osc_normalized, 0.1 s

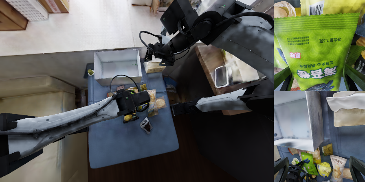R 284 -153 210, 15 34 -93, -12 -93 -36, 98. L 98 17 62, 8 1 -100, -99 -8 -8, 79. Camera 67 -6 569, 20 -9 -98, -16 -99 6

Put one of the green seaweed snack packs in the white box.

[0.000, 0.000, 0.000, 0.000, 0.000, 0.000, -1.00, 0.000, 0.000, 0.000, 0.000, 0.000, 0.000, -0.52]
